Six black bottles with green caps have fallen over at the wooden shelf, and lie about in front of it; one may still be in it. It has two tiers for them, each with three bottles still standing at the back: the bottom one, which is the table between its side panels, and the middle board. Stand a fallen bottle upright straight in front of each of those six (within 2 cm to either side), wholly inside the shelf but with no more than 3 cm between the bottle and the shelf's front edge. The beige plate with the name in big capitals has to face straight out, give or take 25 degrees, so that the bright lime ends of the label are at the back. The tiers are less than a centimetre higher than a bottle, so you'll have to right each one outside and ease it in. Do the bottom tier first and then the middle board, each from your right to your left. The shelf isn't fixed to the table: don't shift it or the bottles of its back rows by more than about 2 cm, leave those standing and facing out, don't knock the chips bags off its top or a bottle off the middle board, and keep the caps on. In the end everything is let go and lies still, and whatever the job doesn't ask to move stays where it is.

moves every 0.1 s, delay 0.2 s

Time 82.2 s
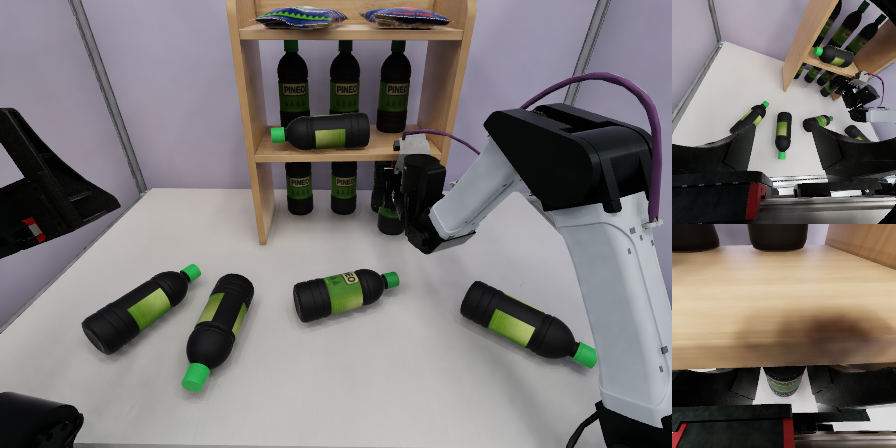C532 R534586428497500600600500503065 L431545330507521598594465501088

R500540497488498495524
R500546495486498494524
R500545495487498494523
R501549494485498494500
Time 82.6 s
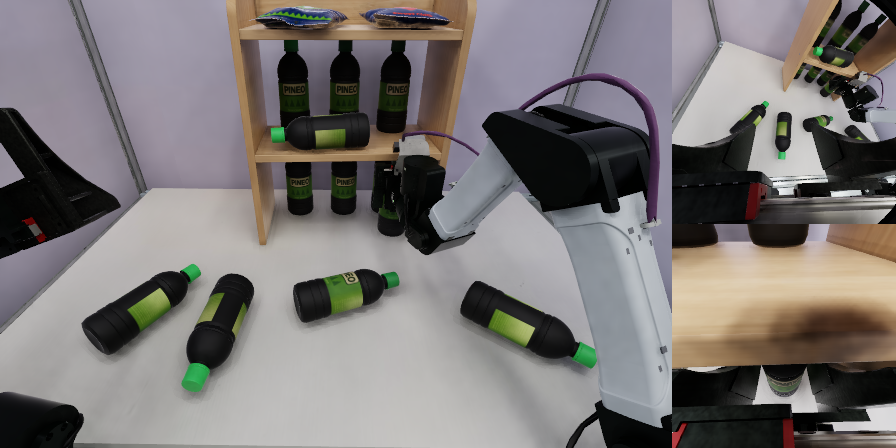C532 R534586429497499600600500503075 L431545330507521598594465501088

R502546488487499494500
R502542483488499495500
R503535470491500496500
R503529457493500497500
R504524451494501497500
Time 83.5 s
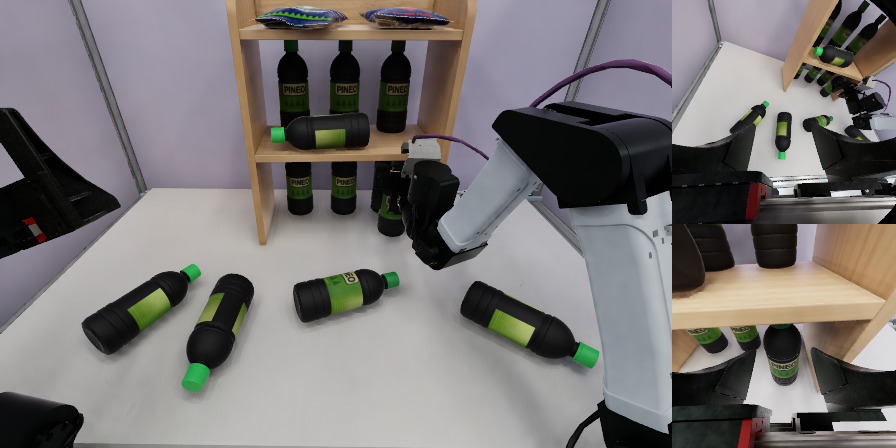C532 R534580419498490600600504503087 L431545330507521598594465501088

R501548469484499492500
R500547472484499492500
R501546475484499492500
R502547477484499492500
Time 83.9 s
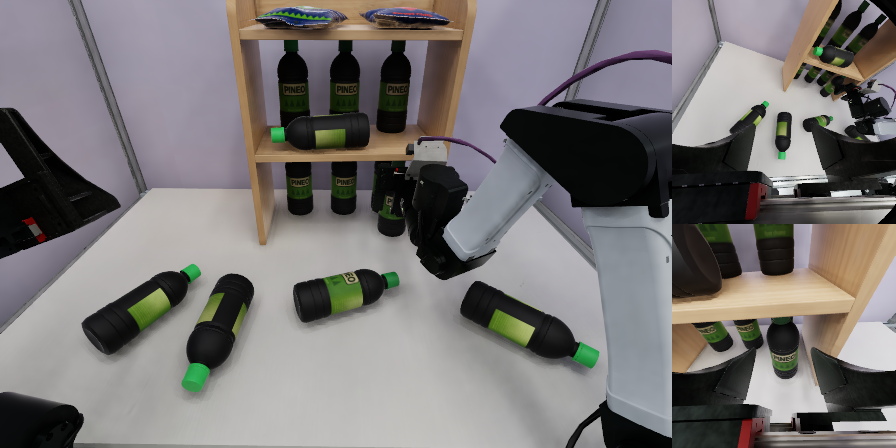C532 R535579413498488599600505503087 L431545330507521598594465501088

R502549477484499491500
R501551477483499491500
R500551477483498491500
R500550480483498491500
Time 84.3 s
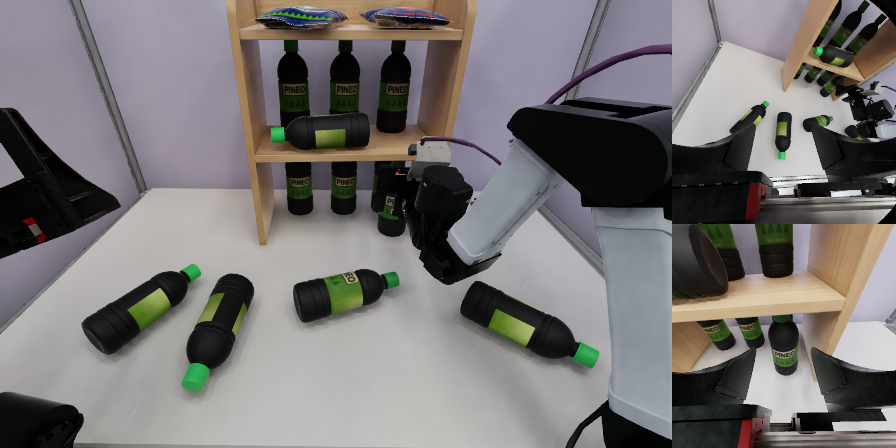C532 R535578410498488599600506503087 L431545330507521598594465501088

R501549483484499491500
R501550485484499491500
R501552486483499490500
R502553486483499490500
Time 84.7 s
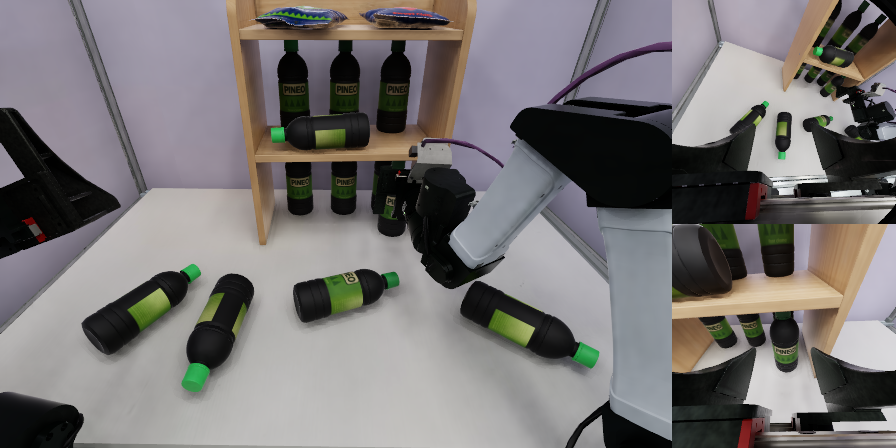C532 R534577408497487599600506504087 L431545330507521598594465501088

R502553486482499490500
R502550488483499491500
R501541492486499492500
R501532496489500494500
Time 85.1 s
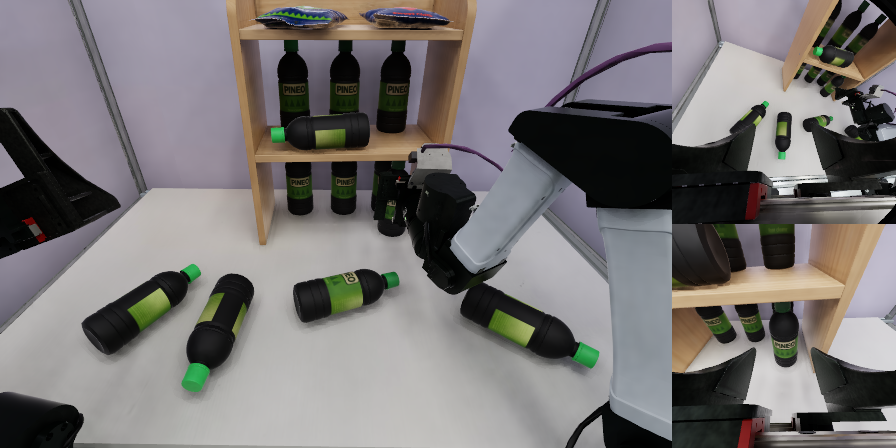C532 R534581406496491600600504504087 L431545330507521598594465501088

R501525497491500495500
R501520498493500496500
R501516499494500497500
R501511499496500498500
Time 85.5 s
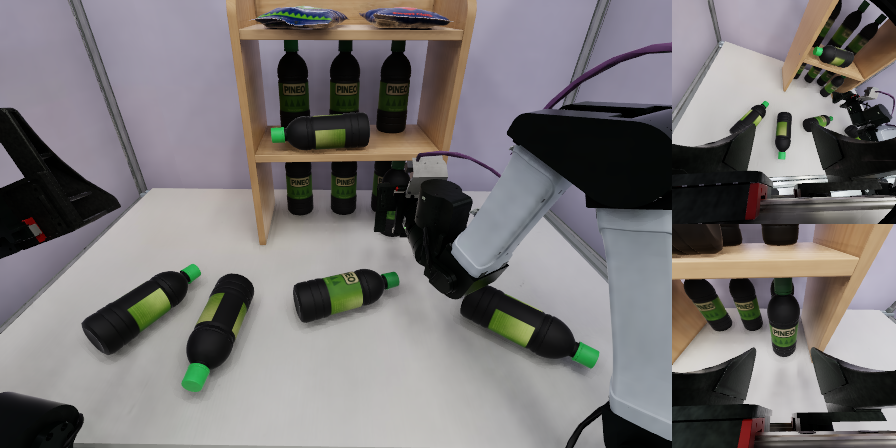C532 R535587404496498600600501504087 L431545330507521598594465501088

R500506500
hold
hold
R500497501
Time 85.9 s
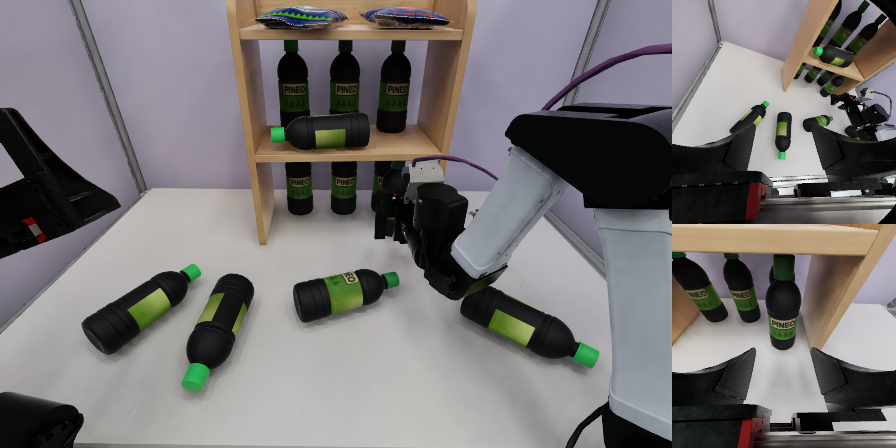C532 R535590404496504600600498504087 L431545330507521598594465501088

R500497501
R500497501
R500497501
R500497501
R500497501
R500497501
R500497501
R504496500501501500500 L502500502499502502500
R508495499500503500500 L505499503497504505500
R520487498499504499500 L508501505494508510500
R531478497499506499500 L510503508490511515500
R530476497499506499500 L507502506492509514500
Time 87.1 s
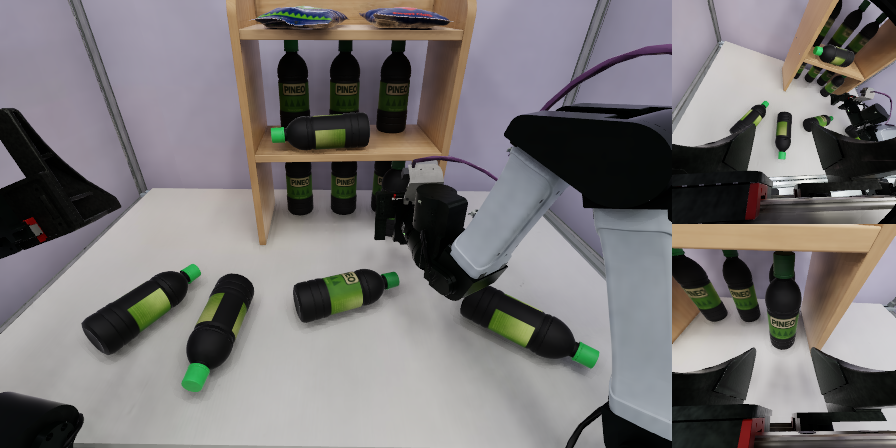C532 R535591404496504600600498504087 L431545330508522597594466500088

R534467499500506500500 L510501506493509513500
R532468498500505500500 L515501505494511512500
R535471497498504499500 L518498507494512512500
R538469497499505499500 L516500511493509512500
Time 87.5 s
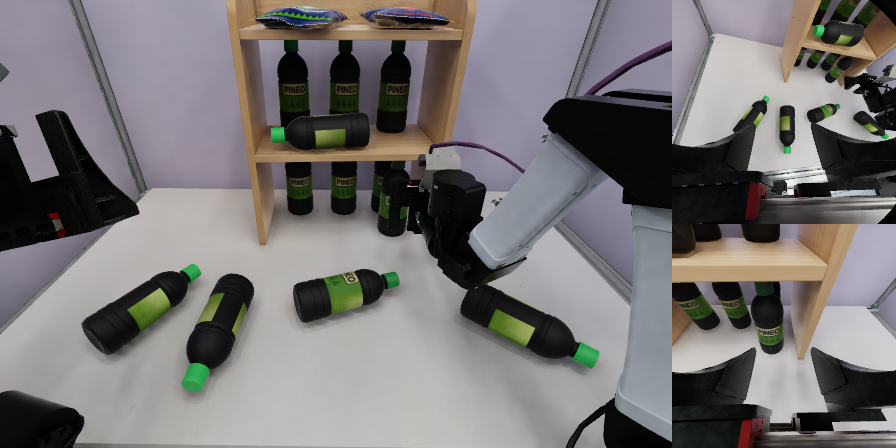C532 R543584404501503600600498499087 L435547333515533593597476493088

R536468497499504499500 L516502513493507512500
R534470496498503499500 L521502512493509512500
R523481496497501499500 L515499508496507509500
R524479497498502499500 L514499508497507508500
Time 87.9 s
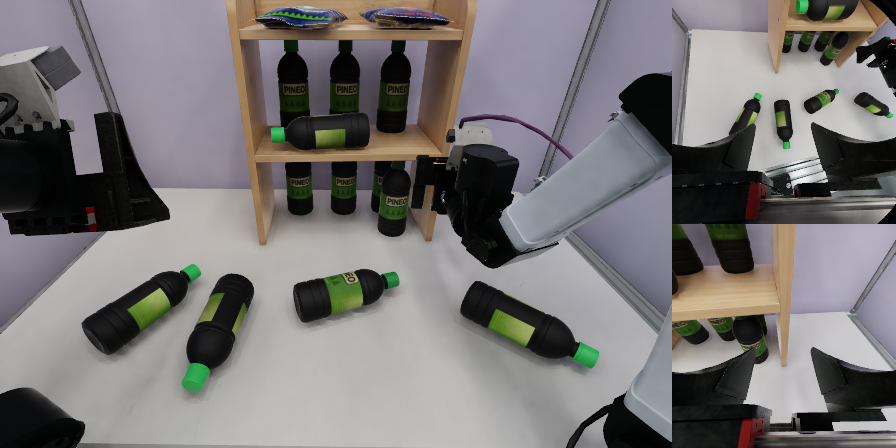C532 R554573404509501600600500491087 L443548336524543587597485481088

R525476498498502499500 L515499508497508508500
R530469498499503500500 L521499509496511508500
R525468499 L518498507497509507500
R523462500503502501500 L519501507496510507500
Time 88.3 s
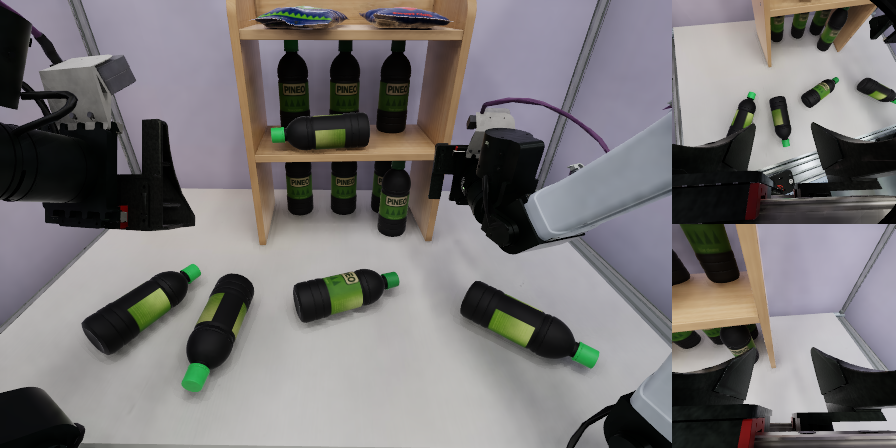C532 R562568403512503599599499488087 L449550338527550582596490474088

R523463501503502501500 L520500506496511506500
R529460500503503501500 L524498508495513507500
R525463500503503501500 L520499506496511506500
R524459499505504501500 L523503507494512507500
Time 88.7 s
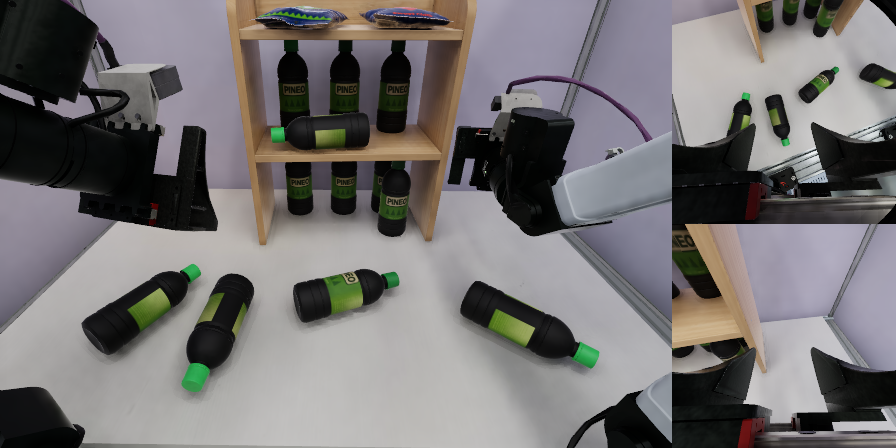C532 R571561402517502599599499483087 L455553341530558576594495466088

R523458499505504501500 L525507507493514508500
R523462500505504501500 L525504507493513508500
R520465499505504501500 L530507509491516509500
R514469498505503501500 L533513510489517511500
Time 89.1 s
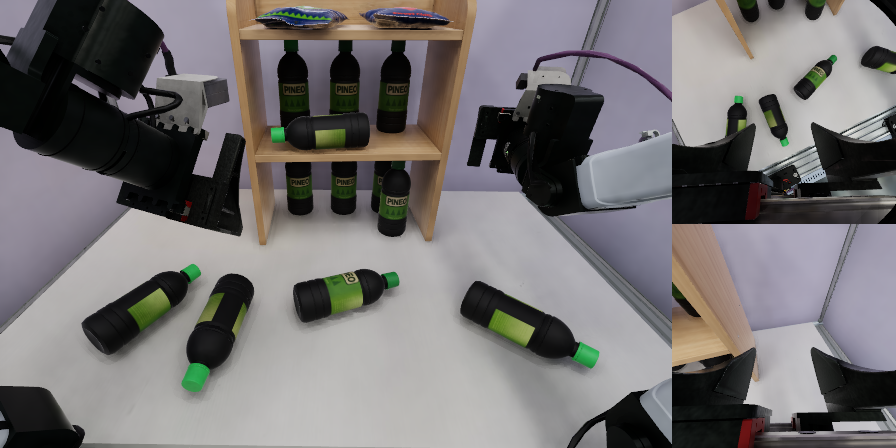C532 R578552403522499597597501478087 L462556345533566567590499457088

R507477498503501500500 L524509506492515508500
R505480499 L526510506491516508500
R505481498 L527512506490517509500
R504481498503500500500 L525507506492515508500
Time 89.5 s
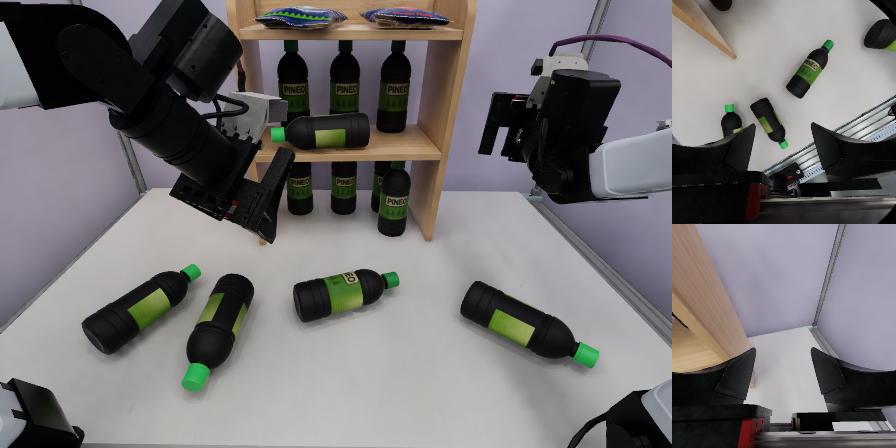C532 R582548403525497597597501475087 L472562349533577554584502446088

R504481498503500501500 L528514507490516509500
R504481498504500501500 L526518504488517509500
R503482498504500501500 L522511504490515507500
R501488499 L525517505489516508500
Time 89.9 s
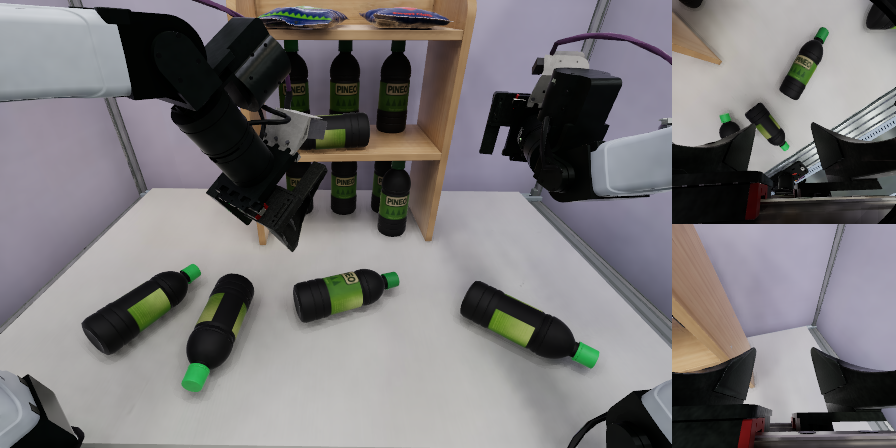C532 R583547403526497597597501474087 L480567353532585542576504436088

R499497500 L524520503487517509500
R499502501 L522514502489516507500
R499504501 L524519502488517508500
R499504501 L522523500486518509500
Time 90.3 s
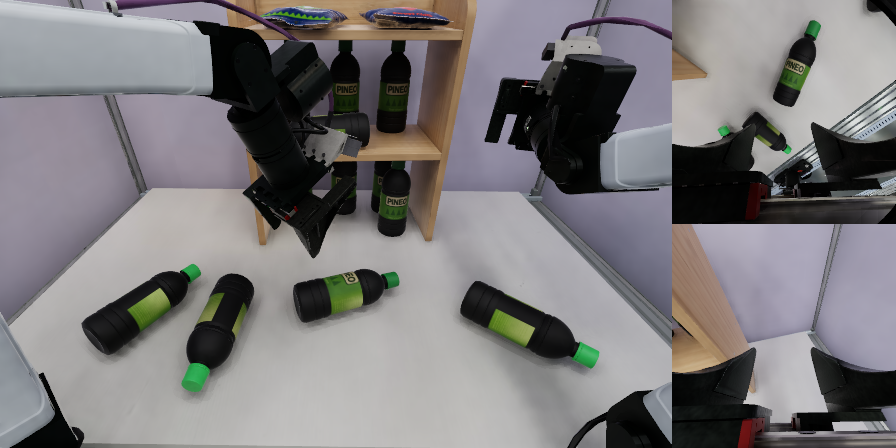C532 R583542402526494596597503474087 L489573357530591529567502426088

R500503501 L520517500488516507500
R500503501 L520522499486517508500
R500503501 L515522495485517509500
R500503501 L513515495486516508500
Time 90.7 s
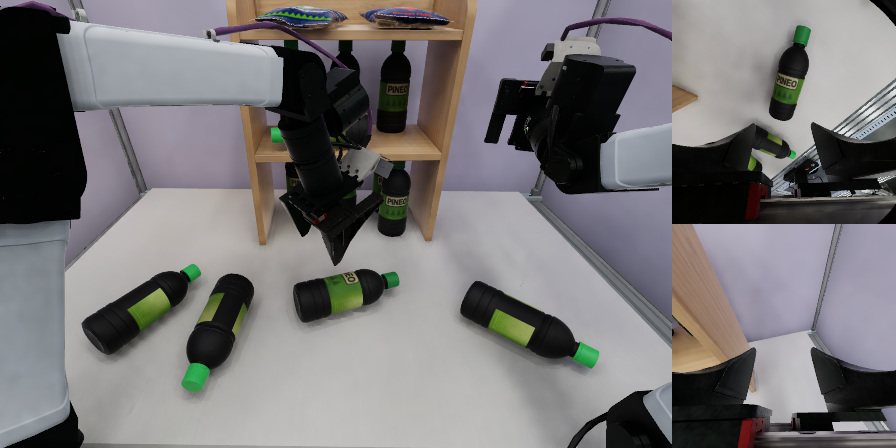C532 R583543402525494597597503475087 L497581361526595516557498418088

R500503501 L511513495488515507500
R500503501 L506509492489513506500
R500503501 L505505494490511505500
R500503501 L505504494491510504500
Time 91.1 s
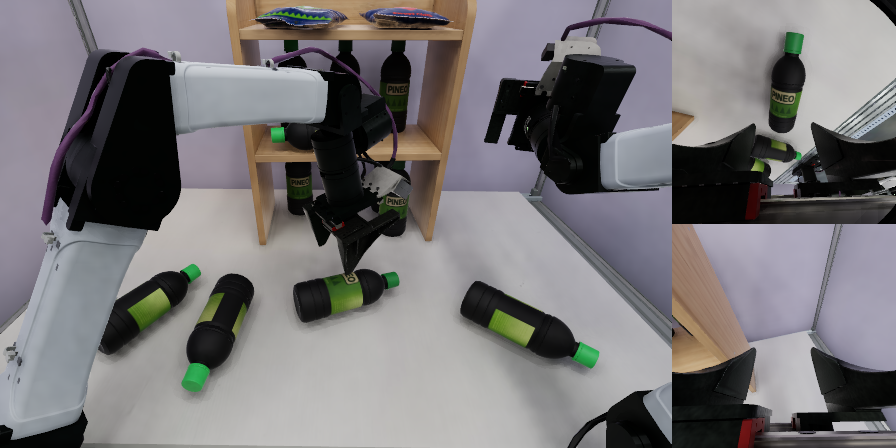C532 R583543402525494597597503475087 L503588364521598504547494412088

R500502501 L503504492491508504500
L500503489492507504500
L499501489493506503500
L500499491494506502500
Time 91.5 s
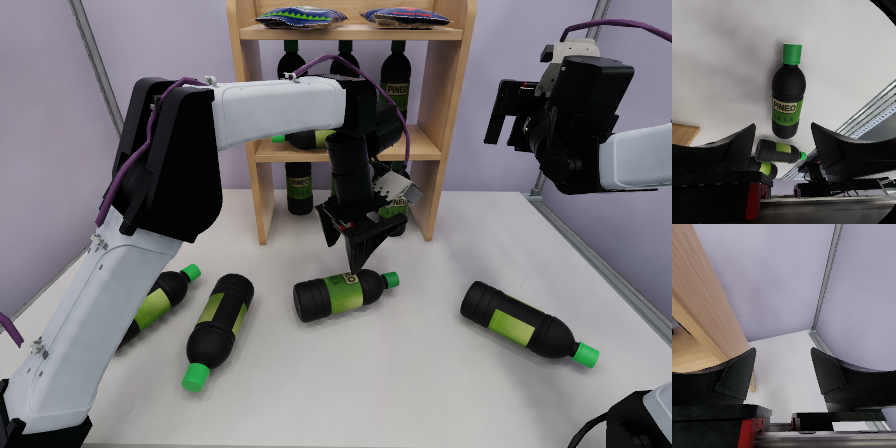C532 R583543402525494597597503475087 L506591367518598499541491409088

L502499493494506502500
L503501494494505502500
L500502491494504502500
L497501487494504502500
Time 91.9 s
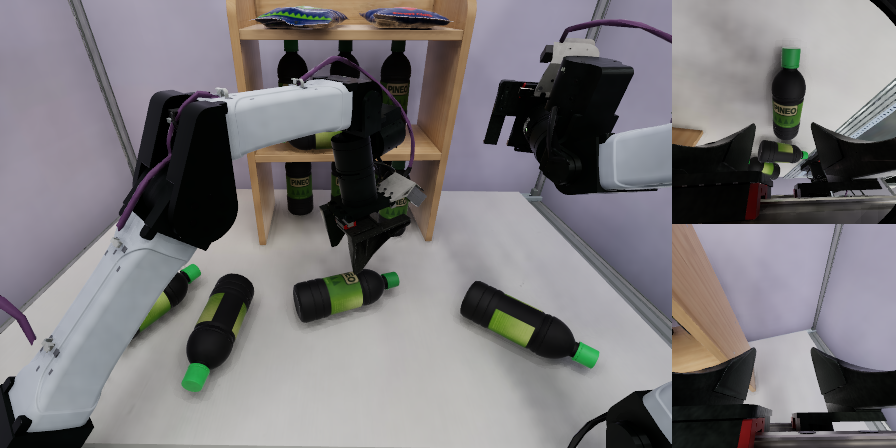C532 R583543403525495597597503475087 L508591368518598497539490408088

L496498486495503502500
L496497487495503502500
L496497487495503502500
L496497487495503502500
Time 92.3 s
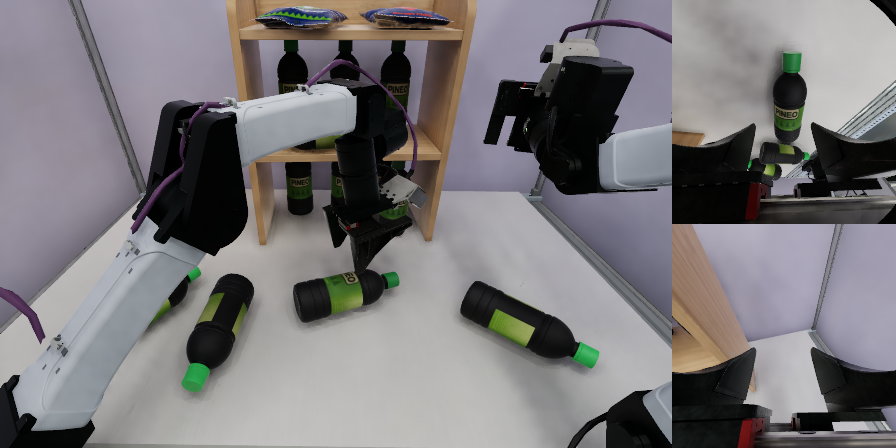C532 R583543403525495597597503475087 L508592369517598496538490408088

L497497490496503501500
L499497493497502500500
L500498497
hold
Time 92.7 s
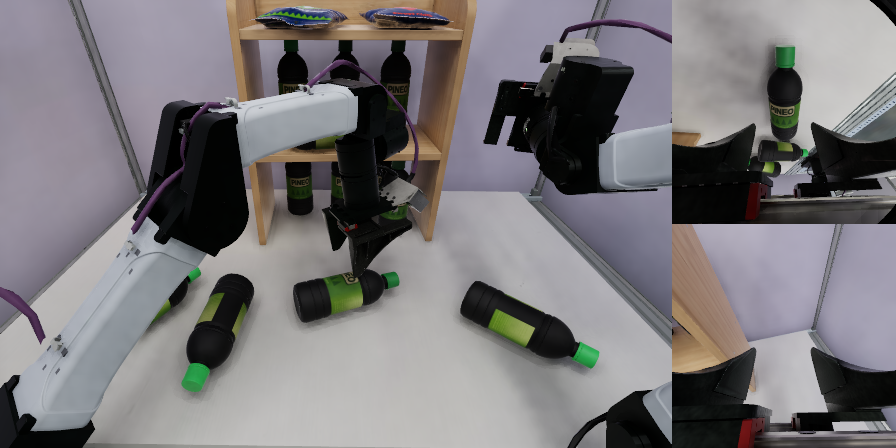C532 R583543403525495597597503475087 L507592366515599492536487408088

hold
hold
L500500502
L500500502
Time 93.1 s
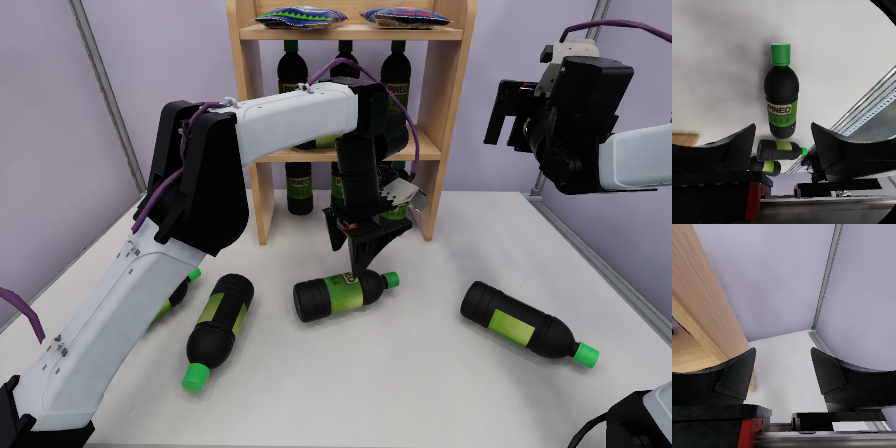C532 R583543403525495597597503475087 L507591365516598491535486407088

hold
L499502501
L499502501
L499502501
L499502500
L502508501501500500500
L505514502502500499500
L508527503
L512529505504500497500
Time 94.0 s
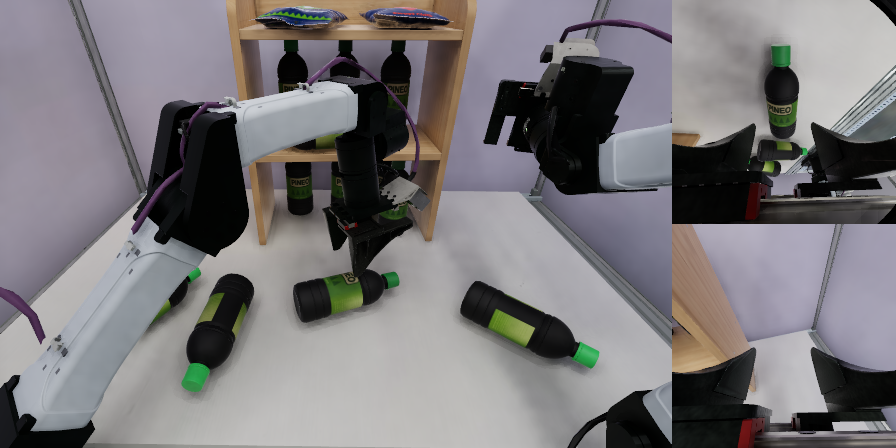C532 R583543403525495597597503475087 L508592365516598491535486407088

L515526507506500495500
L517519507507500494500
L514512506507499495500
L511505505506499495500
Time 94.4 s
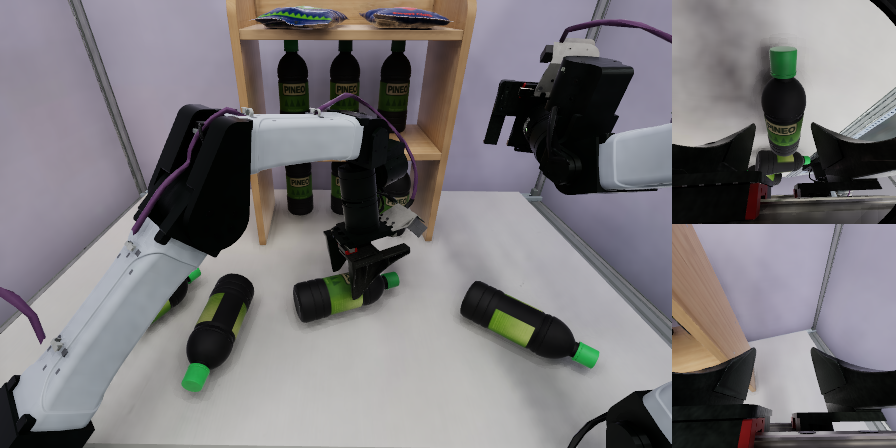C532 R583543403525495597597503475087 L508604364513598488535484408088

L507502503504499497500
L505499501504498497500
L504497501503498498500
L503499499502499498500
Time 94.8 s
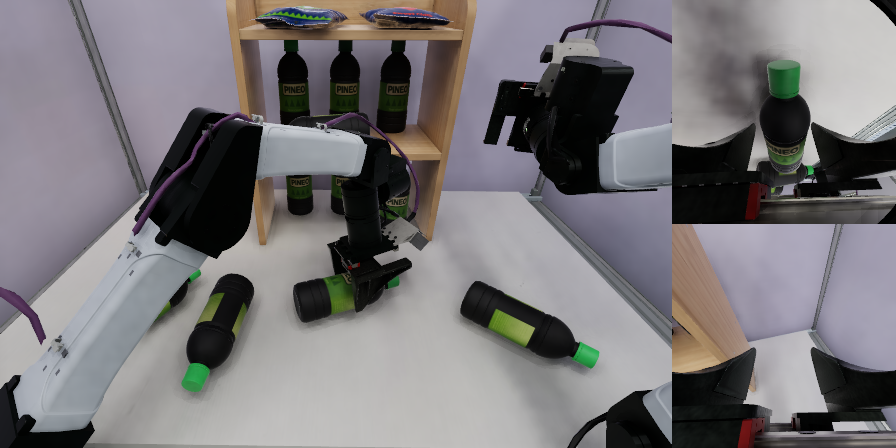C532 R583543403525495597597503475087 L509610364514598489534485407088

L504494500503498498500
L503496500503498498500
L503497498502499499500
L503495499
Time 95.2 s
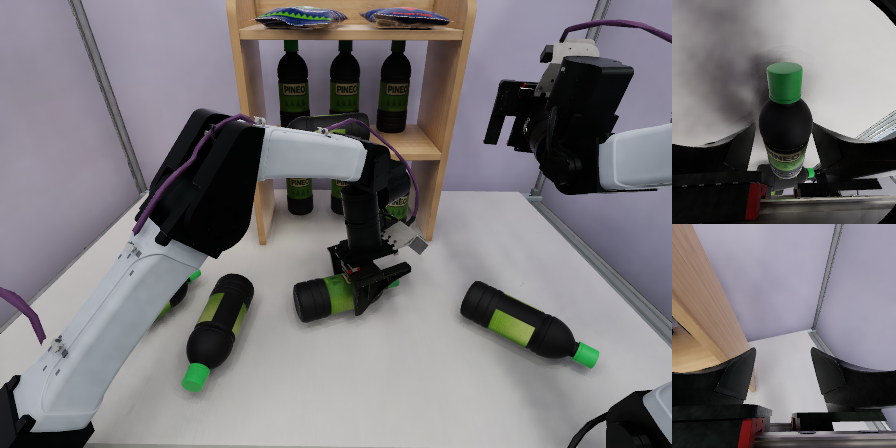C532 R583543403525495597597503475087 L509612364514598489534485407088

L503493499
L503493499502498499500
L503493500502498499500
L503493499502498499500
L503493499502498499500
L503493500
L502494500
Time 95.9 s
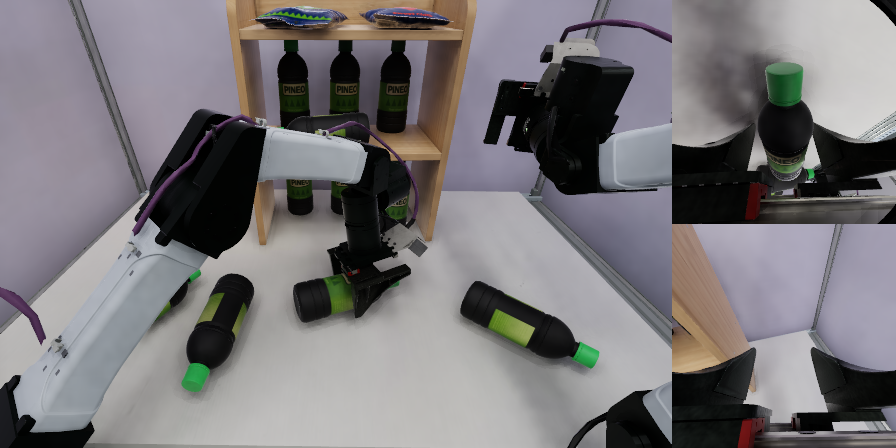C532 R583543403525494597597503475087 L509613364514598489534485407088

L502494501
L501494502
L501494502
L500494503
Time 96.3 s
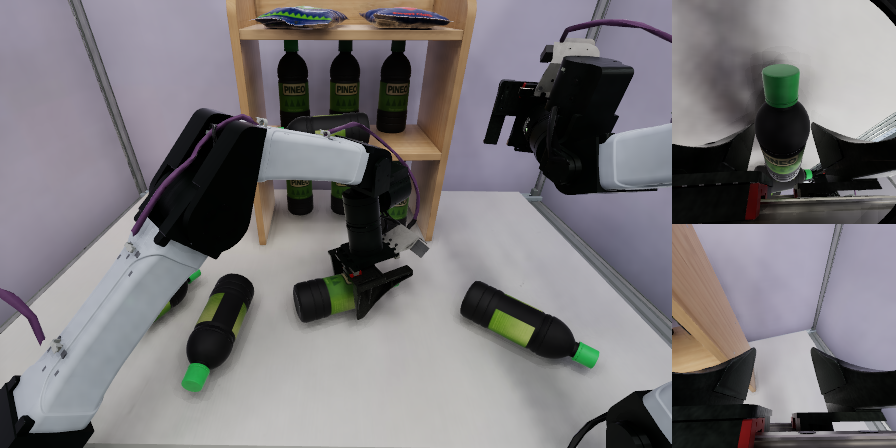C532 R583543403525494597597503475087 L510613363514598490535485408088

L500496502
L500498502
hold
hold
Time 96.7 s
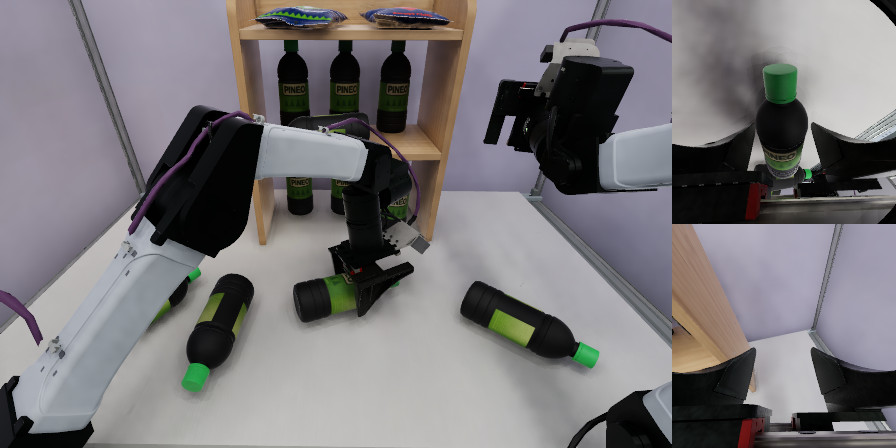C532 R583543403525494597597503475087 L510611363515598491535486407088

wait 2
L499501501500501500460
L499501501500501500460
L500501501500501500460
L500501499500500500460
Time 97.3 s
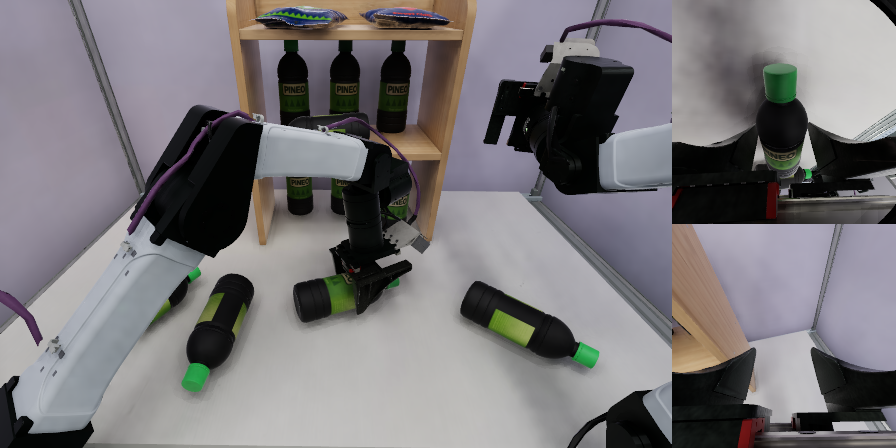C532 R583543403525494597597503475087 L510611363515598491535486407071

L500493499501500499460
L500485500501499499460
L503473504506496498490
L506462509510494496490
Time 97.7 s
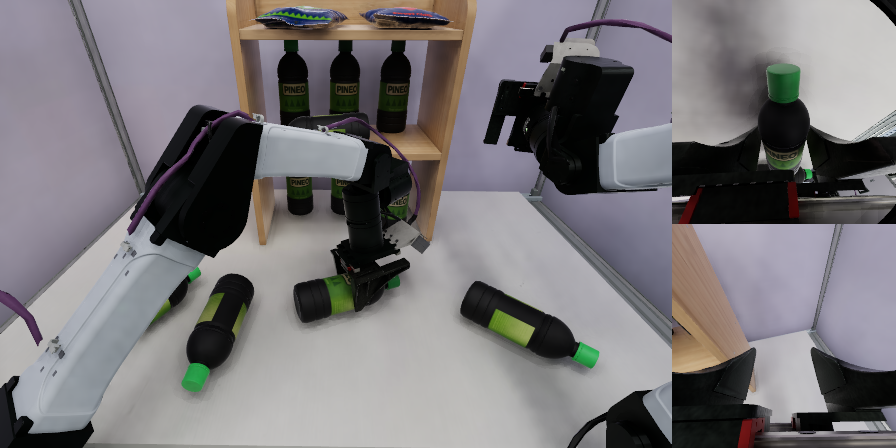C532 R583543403525494597597503475087 L510611363515599491535486407065

L512459516517490494490
L517456521523487491490
L521456523528485489490
L522459523529484489490
L524461526529483489490
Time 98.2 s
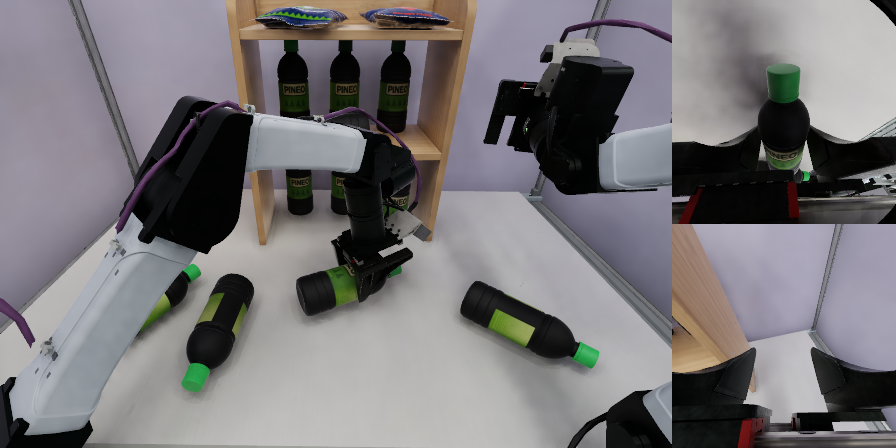C532 R583543403525494597597503475087 L512606366517598503541496409065

L526460531530482488490
L525457535531481487490
L524453537531480486490
L522448537532480484490
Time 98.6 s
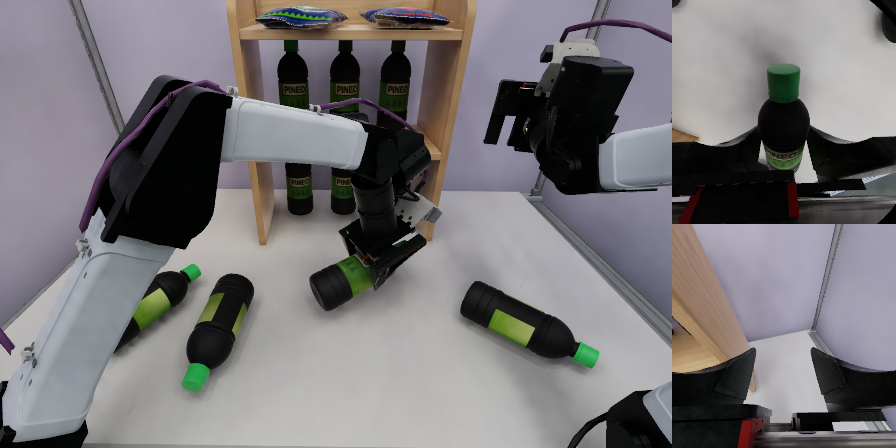C532 R583543403525494597597503475087 L517601370521594526551512415065

L521444538533480483490
L518442537534479482490
L517439536535479482490
L515438536535478481490
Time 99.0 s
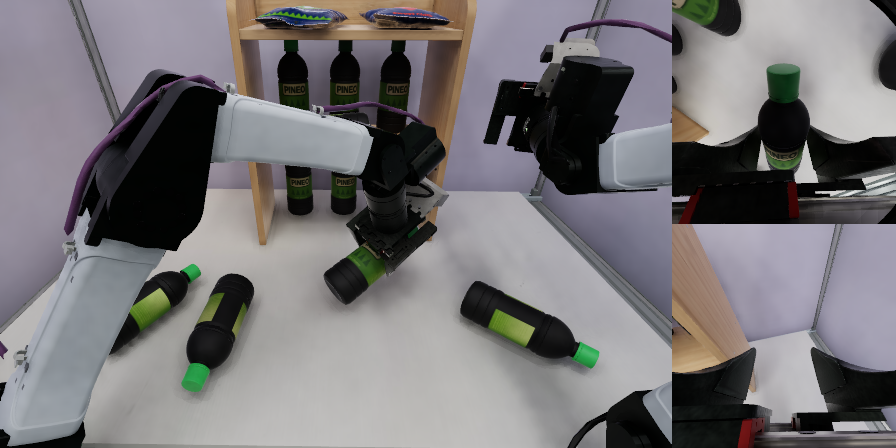C532 R583543403525494597597503475087 L522596375522585547564524427065

L512436535535478480490
L509434535536477479490
L505432534536476478490
L502430533537476478490
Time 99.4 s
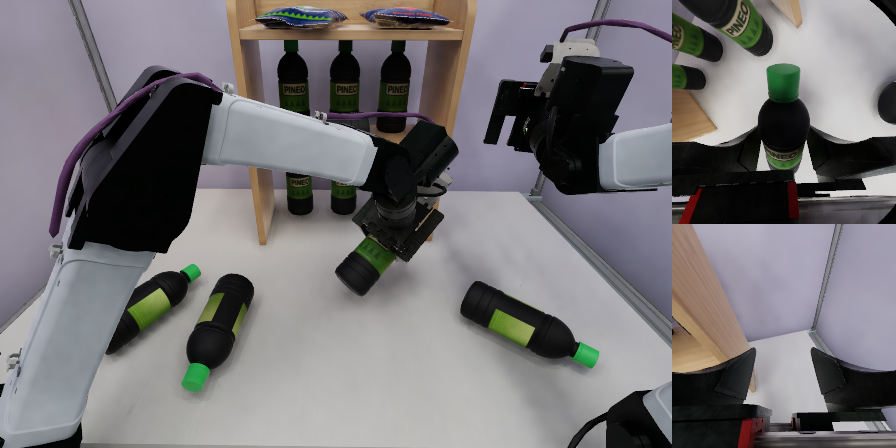C532 R583543403525494597597503475087 L525591380520572567575533442065

L500429531537475477490
L497428529537475477490
L494428526537474476490
L490428524536474476490
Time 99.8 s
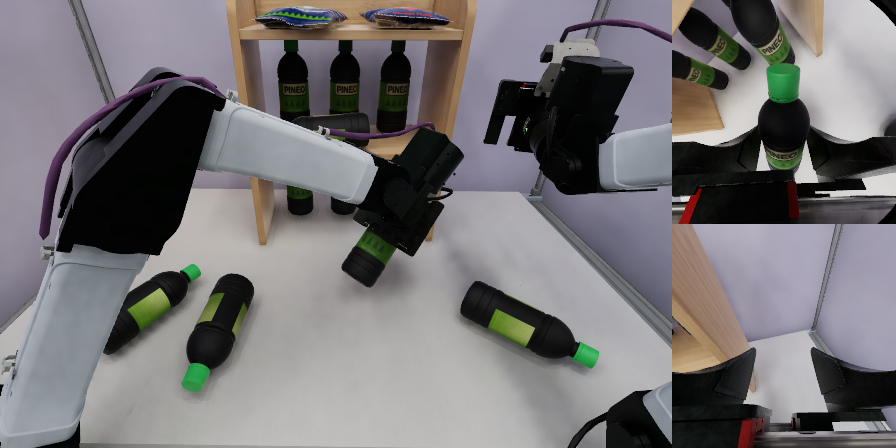C532 R583543403525494597597503475087 L525587385514554583584537461065

L486429521536473475490
L483431519535473475490
L480433516535473475490
L478438513533473475490
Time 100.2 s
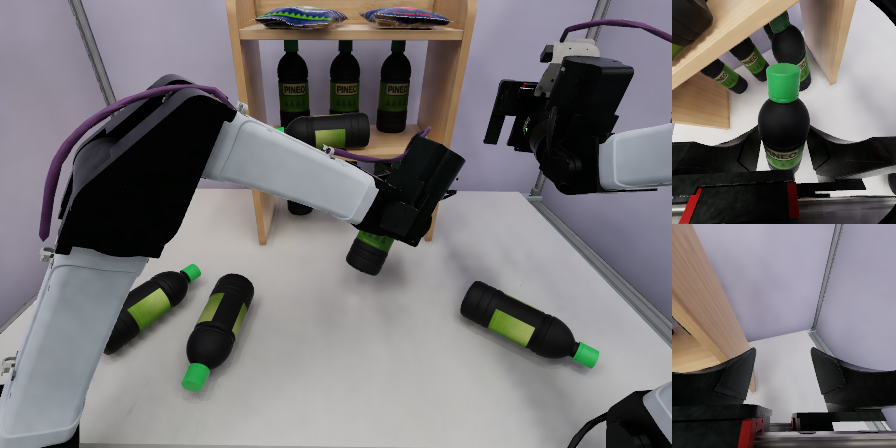C532 R583543403525494597597503475087 L523582389505533594592535483065

L477445509532474475490
L478455506529475477490
L480467503527477478490
L486482502522481483490
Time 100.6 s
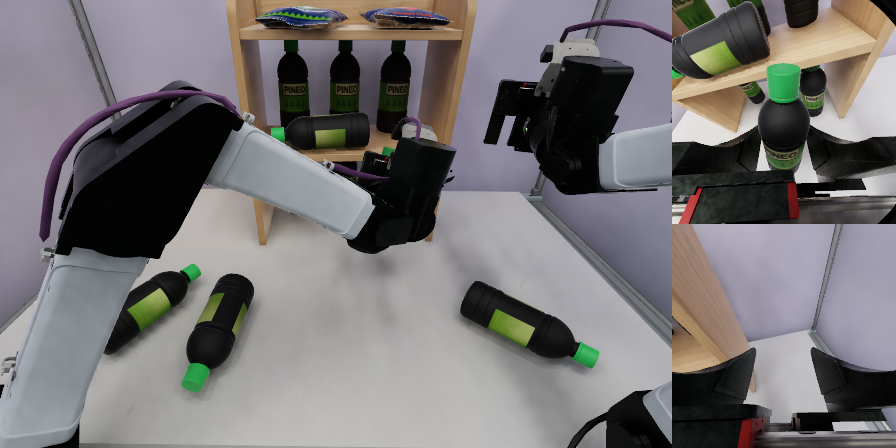C532 R583543403525494597597503475087 L519570393490509599597522507065

L490489500518486486490
L494488499515490488490
L498479501513494487490
L501471504512497486490
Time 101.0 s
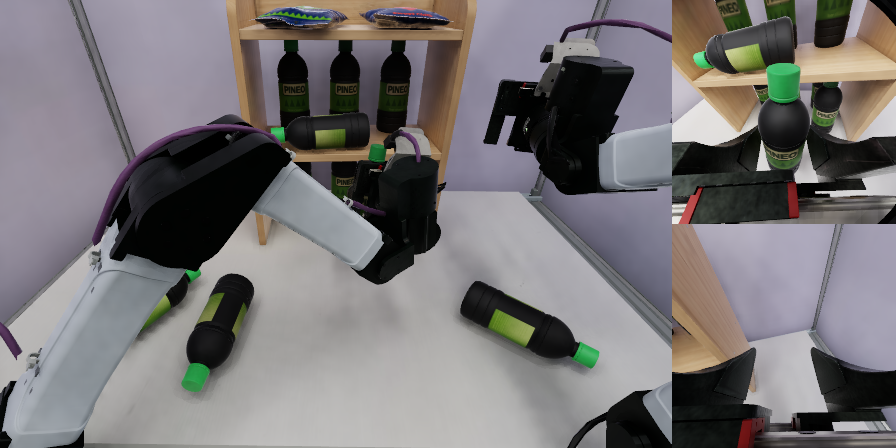C532 R583543403525494597597503475087 L515572395474495596595515526065

L503470507511500487490
L504475508509501489490
L504482506508501491490
L505486505507502493490
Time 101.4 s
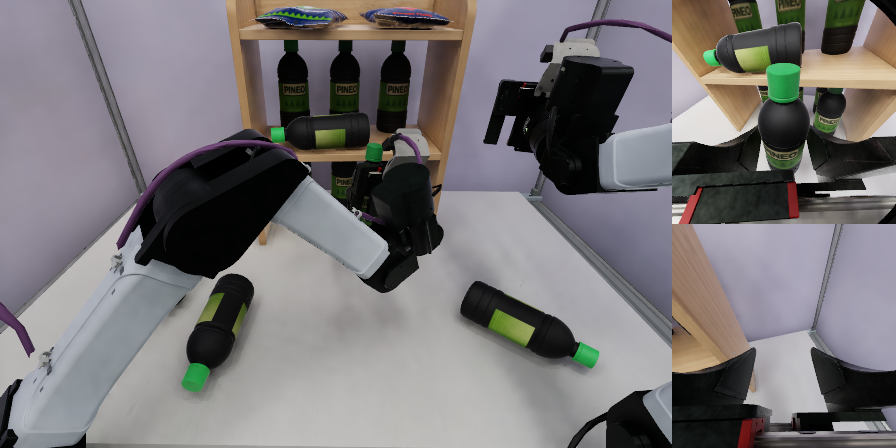C532 R583543403525494597597503475087 L514570395469491595595509531065

L504487504506502493490
L504487504506502493490
L503485504506502493490
L503485504506502493490
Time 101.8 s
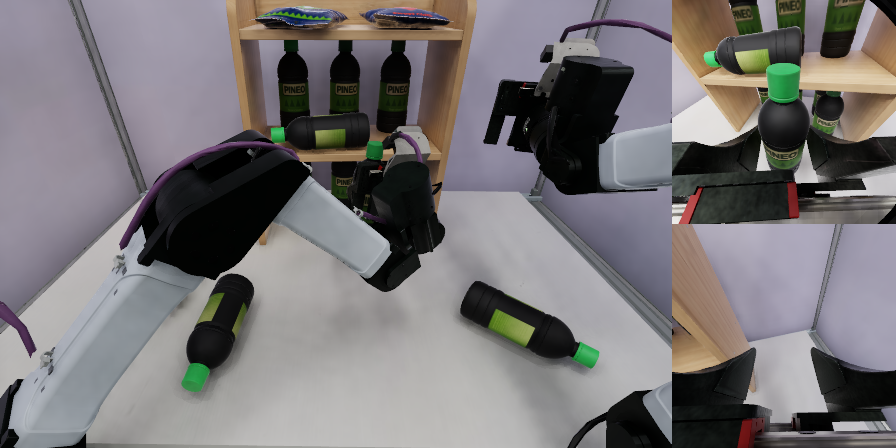C532 R583543403525494597597503475087 L514569395469490595595508532065

L503486504506502493490
L503488503506502494490
L502492503504502496490
L502497503502501499490
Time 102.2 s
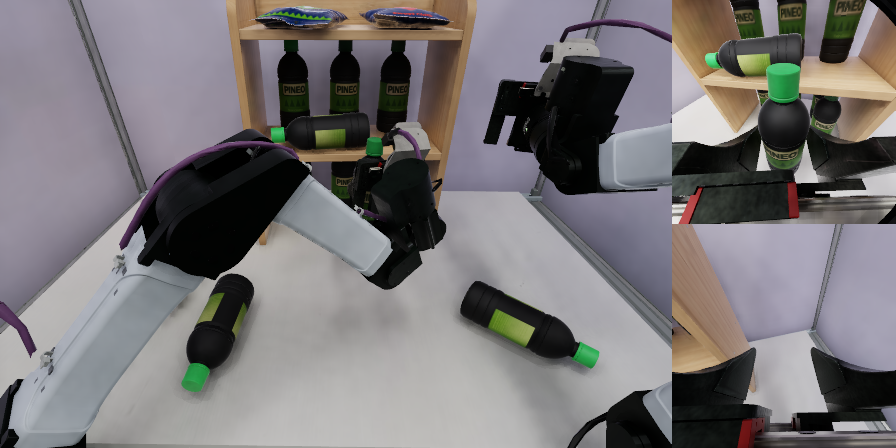C532 R583543403525494597597503475087 L515567395469489594595503532065

L502500502
L502500502
hold
hold
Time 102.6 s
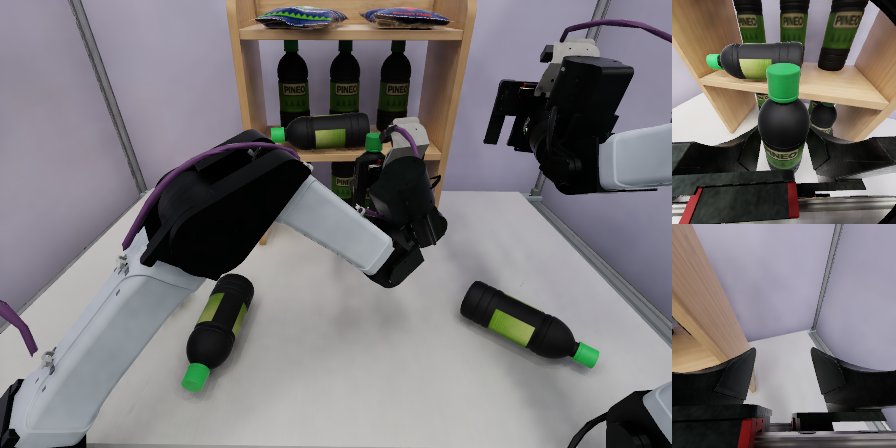C532 R583543403525494597597503475087 L515566396469488594595499531065

hold
hold
hold
hold
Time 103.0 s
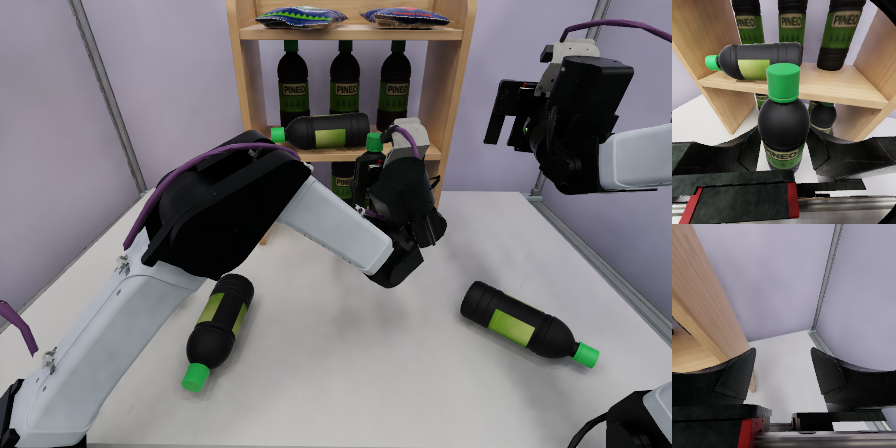C532 R583543403525494597597503475087 L515566396469487594595500531065

L500506500500500499490
L500512501
L499526505501501497490
L499539508502501495490
L498534507502501495490
L497538508501501496490
L496537508501501496490
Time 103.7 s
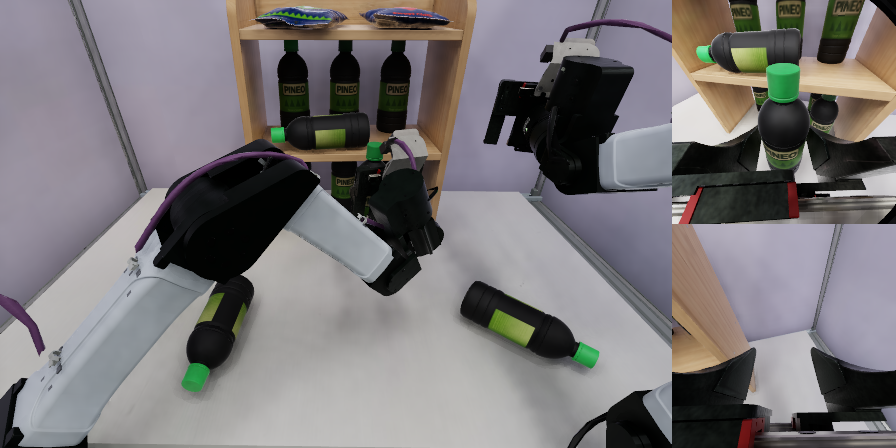C532 R583543403525494597597503475087 L516572397470487595595500530065

L497525506502501495490
L494530509500501497490
L492533512498500499490
L489526519498499499490
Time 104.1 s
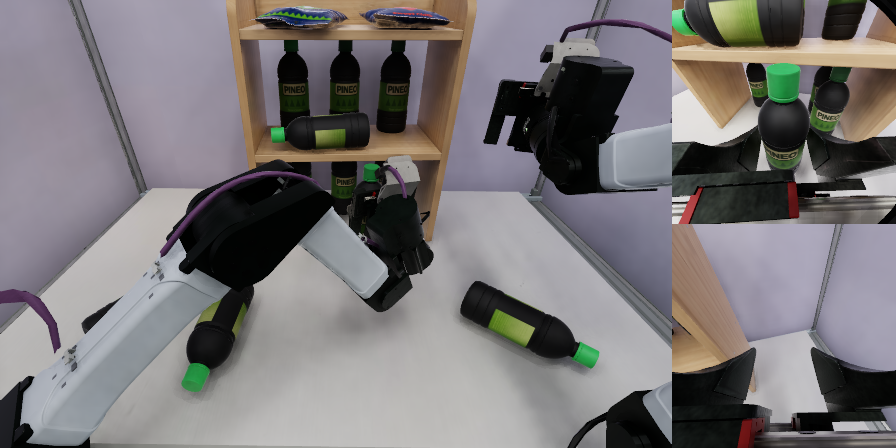C532 R583543403525494597597503475087 L515583400471488595596502529065

L487523525497499501490
L486515529497498500490
L486515530496498501490
L486513531497498501490
